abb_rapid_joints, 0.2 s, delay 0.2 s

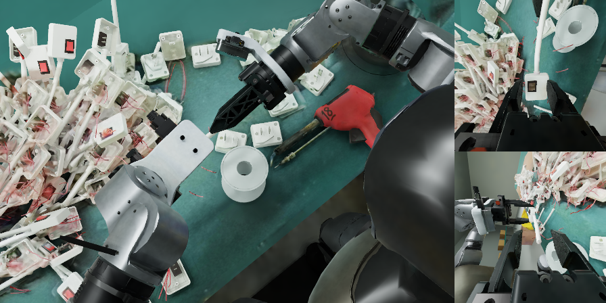R joints -55 -36 29 24 95 70 26, 278 20 135, -1 97 -26, 34 -24 -91, 46. L joints -71 73 -52 -36 -36 69 -42, 270 116 119, 29 -27 -92, -95 -17 -26, 35. Camera 63 165 770, 27 -20 -94, -62 -78 -1
T_ROB_R: MoveAbsJ [-54.9,-35.8,28.8,24.2,95.1,69.7,25.7], vmax, fine, tool0;
T_ROB_R: g_MoveTo 45.9;
T_ROB_L: MoveAbsJ [-70.7,73.2,-52.5,-36.2,-35.7,68.6,-42.4], vmax, fine, tool0;
T_ROB_L: g_MoveTo 35.3;

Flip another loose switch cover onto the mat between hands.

T_ROB_R: MoveAbsJ [-54.9,-33.7,29.6,24.7,94.3,68.6,25.4], vmax, fine, tool0;
T_ROB_R: g_MoveTo 46.4;
T_ROB_L: MoveAbsJ [-70.6,73.2,-52.3,-36.4,-35.8,68.8,-42.4], vmax, fine, tool0;
T_ROB_L: g_MoveTo 28.9;
